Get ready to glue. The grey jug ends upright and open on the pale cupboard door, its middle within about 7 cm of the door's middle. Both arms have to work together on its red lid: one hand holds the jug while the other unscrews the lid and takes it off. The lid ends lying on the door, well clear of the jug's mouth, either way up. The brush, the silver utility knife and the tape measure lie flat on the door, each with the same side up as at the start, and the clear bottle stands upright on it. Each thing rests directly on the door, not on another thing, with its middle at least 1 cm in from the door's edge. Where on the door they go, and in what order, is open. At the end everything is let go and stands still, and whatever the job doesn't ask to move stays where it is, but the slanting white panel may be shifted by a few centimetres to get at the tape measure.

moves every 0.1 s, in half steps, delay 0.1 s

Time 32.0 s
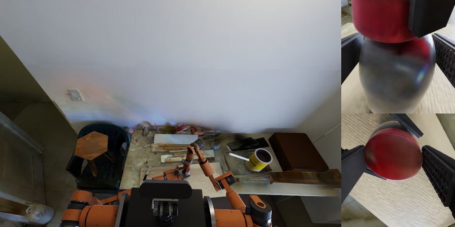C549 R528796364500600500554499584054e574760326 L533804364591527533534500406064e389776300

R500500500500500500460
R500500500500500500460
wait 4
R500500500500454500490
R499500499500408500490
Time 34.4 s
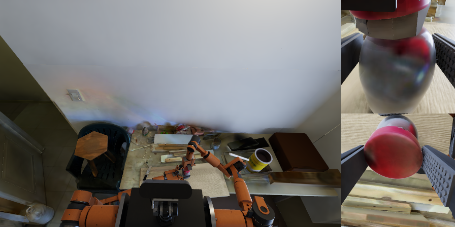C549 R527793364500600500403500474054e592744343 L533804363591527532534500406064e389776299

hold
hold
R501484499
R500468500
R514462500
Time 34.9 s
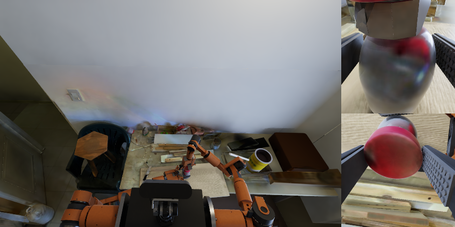C549 R528790364500600500403500474054e592744343 L533804363591527532534500406064e389776299

R528460500e497506494
R540458503e502510490
R545460501
R527476502
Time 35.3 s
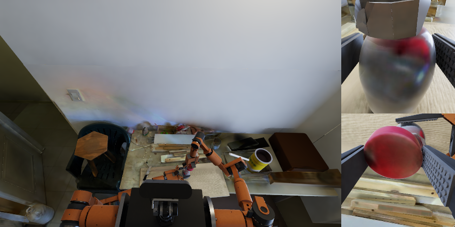C549 R534782364500600500403500474054e592743343 L533804363591527532534499406064e389776299

R507494502
hold
hold
R527516513500512503490e521514485
R596550538500536503490e571542447
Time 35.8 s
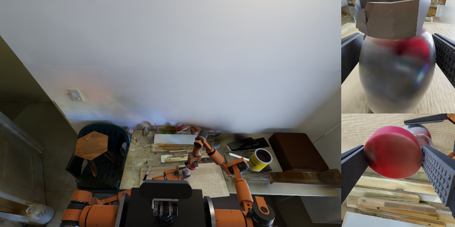C549 R537780365500600500403500476054e596744342 L533804363591527532534500406064e389776299

R659576546500552500490e603556416
R647566527499542496490e587540426
R572530508500520497490e540516464
R517508500
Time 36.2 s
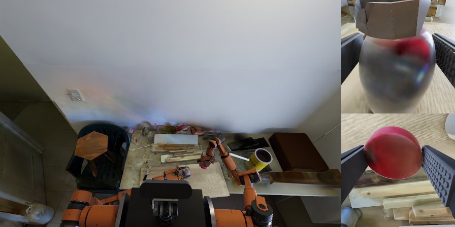C549 R563792371501600500400501503054e610751330 L533804363591527532534500406064e389776299

hold
hold
hold
R499516501e500504494
R496558504e503518477
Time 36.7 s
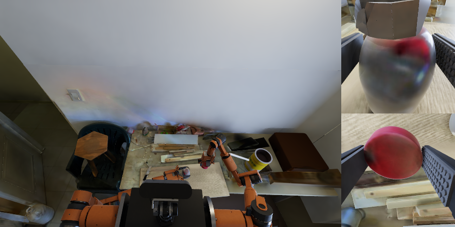C549 R564793372500600501400500504054e611752328 L533804363591527532534500406064e389776299

R496602504499500501490e506532458
R500626500e508536448
R504620493e508532451
R506578492e505520468
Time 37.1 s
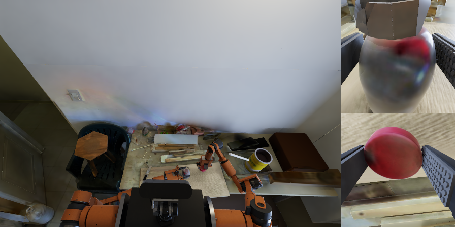C549 R563814373499600501400499504054e613758321 L533804363591527532534500406064e389776299

R503530494e502508487
R501506499
hold
hold
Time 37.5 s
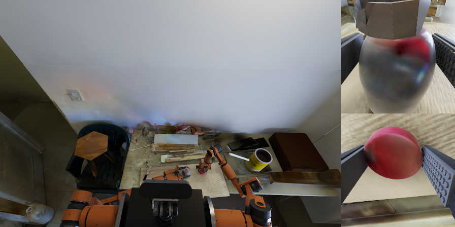C549 R564821371500600500400500504054e613760317 L533804363591527532534500406064e389776300

hold
R500500500500500497519 L499500501500500500514
R500500500500500497519 L500500500500500500509
R500500500500500500517 L500500500500500500509
R500500500500500500508 L500500500500500500506
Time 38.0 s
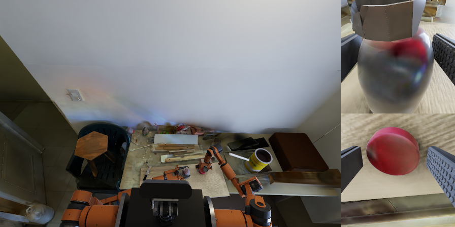C549 R564821372500600500400500504067e613760317 L533804364591527533534500406068e389776300

hold
hold
hold
R500488500 L500488500
R500476500 L500476500
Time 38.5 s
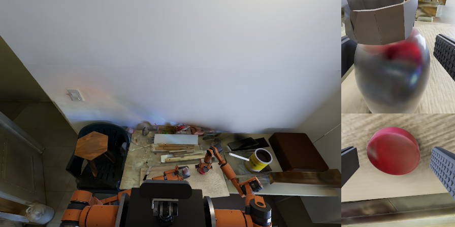C549 R564821372501600500400501504070e613760318 L533803364591527533534500406071e389776300

R500468500 L499462501
R499462501 L499452501
R499458501 L499450501
R500460500 L499450504e509502494
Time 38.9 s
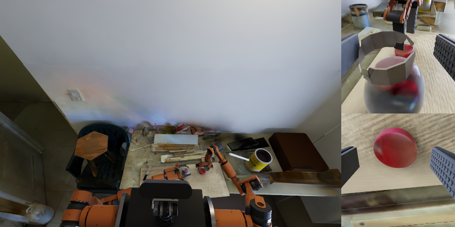C549 R564814371501600500400501504070e613758320 L533794364591526533534500406071e389776301

R501460501 L498450507e513504493
R500460503 L498450507
R499462501 L496452513
R500460500 L494448517
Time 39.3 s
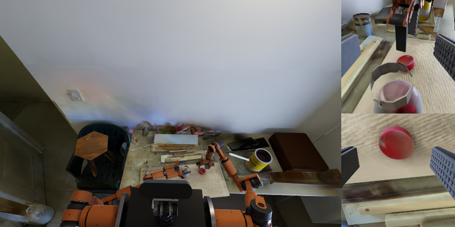C549 R564805371501600500400501505070e613756323 L532783366591527533534500406071e390776301

R500476500 L496470510e511500500
R500494500 L500492503e511504486
hold
hold
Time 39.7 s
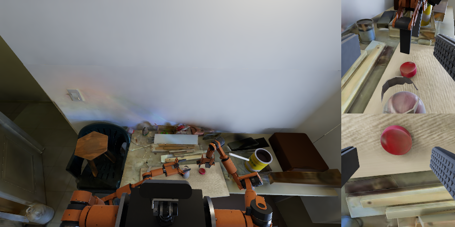C549 R564801372501600500400501504070e612755325 L532778367591527533534500406071e391775303

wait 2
L497506511499498501500e501500504
L492520544499492504500e510496513
L486534586498484510500e519492526
L479546624497478514500e531488540
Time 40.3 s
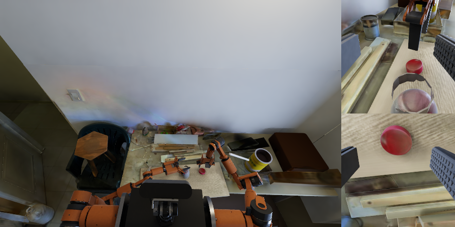C549 R564801372501600500400501504070e612755325 L531782374588530536538500407071e392775305

L464552658497472517500e538482550
L450554678496466518500e543476556
L435552689493460518500e549470561
L423548690491458517500e552464564
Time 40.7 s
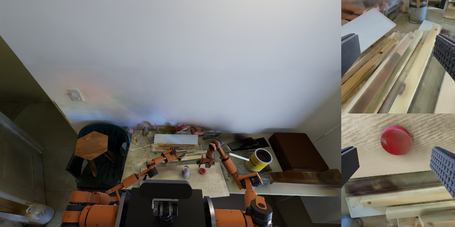C549 R564801372501600500400501504070e612755325 L523792403576540551555502416071e399771314

L411540681489456514500e554458564
L407532669486456511500e556452563
L412526645487458510500e556448560
L417524618487460507500e555448553
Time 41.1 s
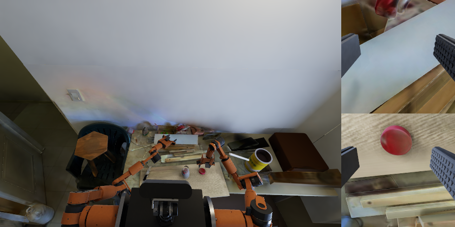C549 R564801372501600500400501504070e612755325 L501803446547555569581503442071e412761329

L428518592486464505500e549448547
L441518569484468504500e548448543
L456512546487474501500e539456532
L467512529490480501500e532462524
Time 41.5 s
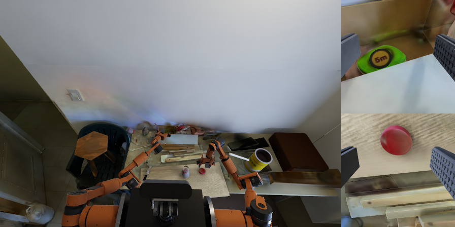C549 R564801372501600500400501504070e612755325 L486809464526564572594501465071e422751338

L481506518493488501500e522472517
L490506510496492501500e515482510
L497500503e506494503
hold
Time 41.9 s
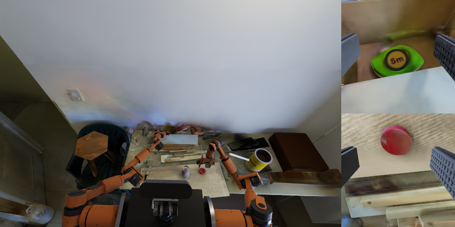C549 R564801372501600500400501504070e612755325 L482810468519568571597500474071e427746342

hold
hold
hold
L500512500
L499524499
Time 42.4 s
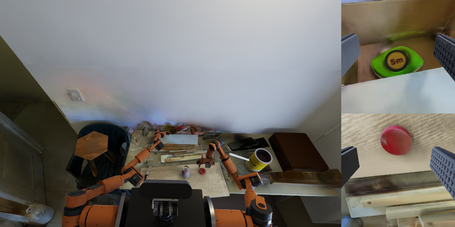C549 R564801372501600500400501504070e612755325 L482810468519567571597500474071e427745342

L500528497
L501522499e483494514
L501522499e480492517
L499526499
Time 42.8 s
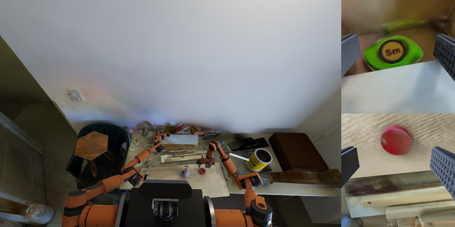C549 R564801372501600500400501504070e612755325 L483816467519568571597499475071e426745343

L499514501
L500514500
L500520500
L500514494e486498508
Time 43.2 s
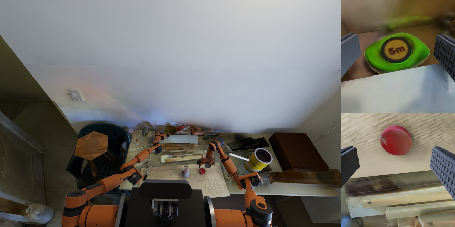C549 R564801372501600500400501504070e612755325 L482819468519567572597500474071e425743345

L500504489e477506505
L499500484
L497500483
L499496482
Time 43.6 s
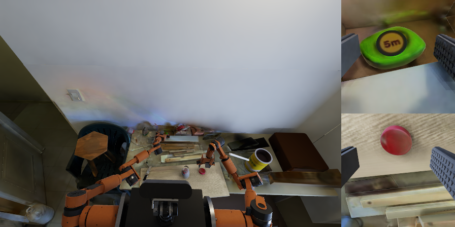C549 R564801372501600500400501504070e612755325 L483819465519567572597500474071e422745345

L499496482
L499496484e473508501
L499488499e479492515
L498480513
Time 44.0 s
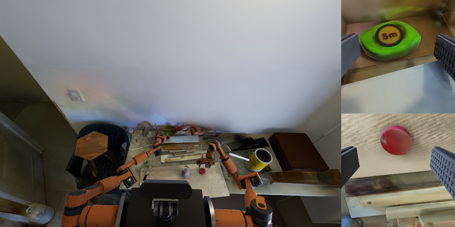C549 R564801372501600500400501504070e612755325 L483818462519567572597499474071e419747343

L500472517
L500466520
L501478513
L501494501
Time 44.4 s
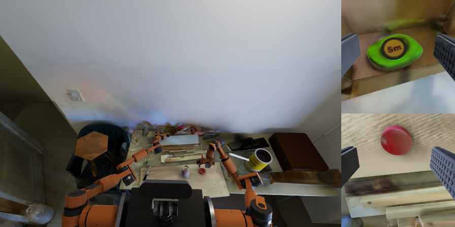C549 R564801372501600500400501504070e612755325 L482813465519567571597500474071e418745346

L500500500
hold
hold
hold
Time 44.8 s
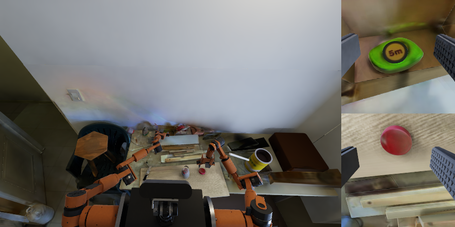C549 R564801372501600500400501504070e612755325 L482813465519567571597500474071e418744347

hold
L500508506503492500460
L501516513504484499460
L503510509503492500463
L504500501501500501483
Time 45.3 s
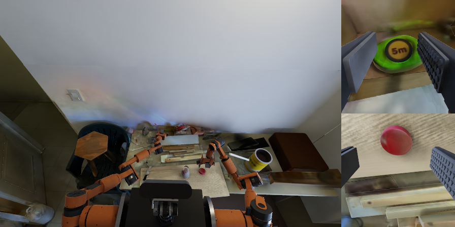C549 R564801372501600500400501505070e612755325 L482816466514566573598500481033e422743346

hold
hold
L501508507504492499500
L503516514507484499500
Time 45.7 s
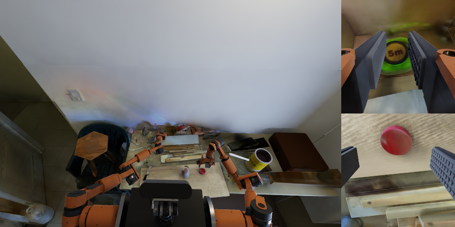C549 R564801372501600500400501505070e612755325 L482816467513566574599500483023e424742346

L506516506504492501500
L501514499e506488509
L501512496e494498506
L496512493
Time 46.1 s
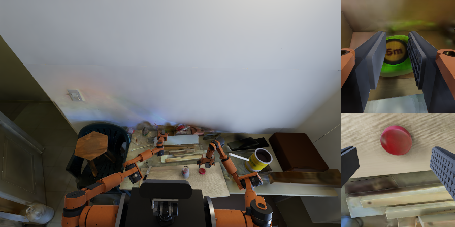C549 R564801372501600500400501505070e612755325 L483819468509564577599500488023e430738347

L497512494
L496516493
L499508496
L499504499
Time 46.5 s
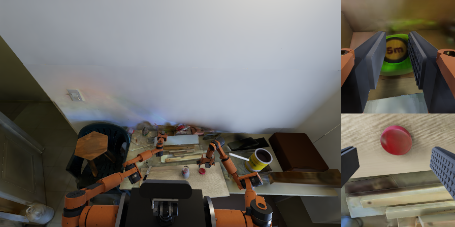C549 R564801372501600500400501505070e612755325 L483819468509563577599501487023e429738347

L497504497501514499500
L494504494501526499500
L489508494501528496500
L487506496503528497500
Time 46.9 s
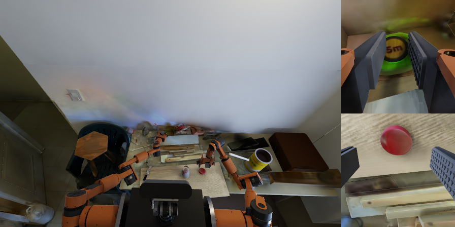C549 R564801372501600500400501505070e612755325 L483819467521561576596501473023e420743347

L487506496501530499500
L486506497501528499500
L484504498501528499500e449492514
L484504498501530499500e453478521
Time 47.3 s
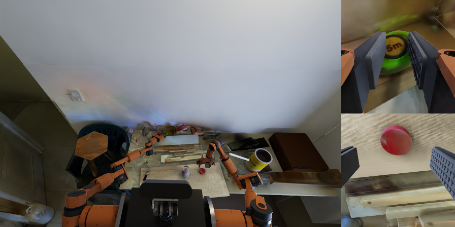C549 R564801372501600500400501505070e612755325 L483819466539559570587500451023e406744349

L489504500499514496500
L490504501
L496488507
L498468516
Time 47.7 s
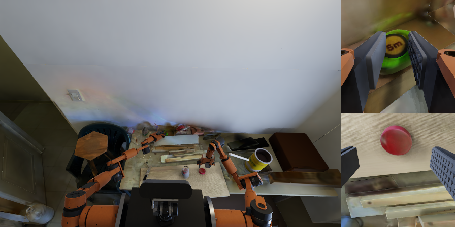C549 R564801372501600500400501505070e612755325 L482819466547558566582500442023e401741352

L497480511
L499494504e503502497
hold
hold
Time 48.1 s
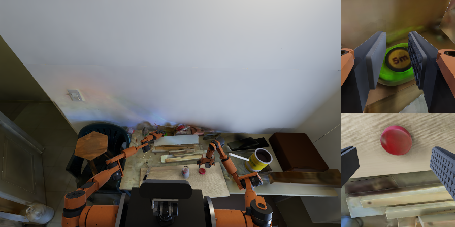C549 R564801372501600500400501505070e612755325 L481816468546559566582500443023e400739353

hold
hold
L500500503497488497540
L500498503493474496540
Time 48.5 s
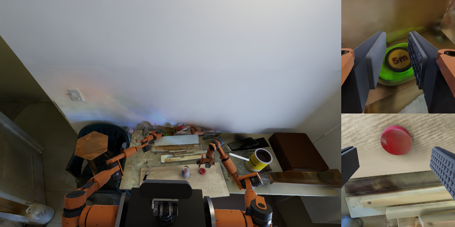C549 R564801372501600500400501505070e612755325 L480816468545559567584499445029e401740352

L501498501493472496538
L503500503493474496519
L500502503490472496509
L503500503492472494500
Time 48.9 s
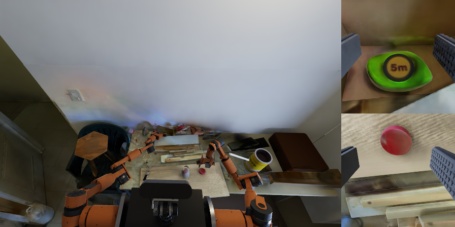C549 R564801372501600500400501505070e612755325 L479817469532562571593493464070e410745348

L503502503494476497500
L501502501494480497500
L501502501494484497500
L503504503494484497500
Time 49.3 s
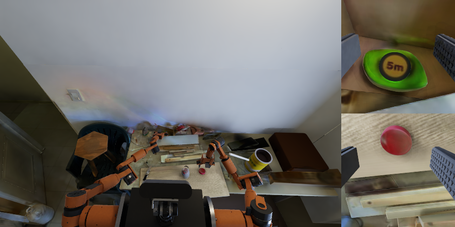C549 R564801372501600500400501505070e612755325 L479818469522565573597489481071e418744346

L501504501496484499500
L501502501497486497500e522474514
L501502501497488497500e514474514
hold
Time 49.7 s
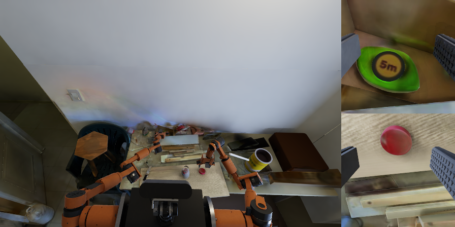C549 R564801372501600500400501505070e612755325 L480818469514567573599485494071e425740348

hold
hold
hold
hold
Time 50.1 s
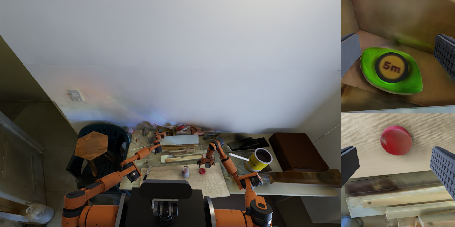C549 R564801372501600500400501505070e612755325 L479819470513567573599486496071e426738349

hold
L497498500e494502500
L490496501e484510498
L487498501e483512497
L490500498e492508497
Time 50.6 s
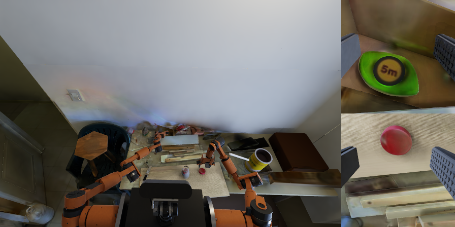C549 R564801372501600500400501505070e612755325 L479817470513567573599486495071e425738349

hold
hold
hold
hold
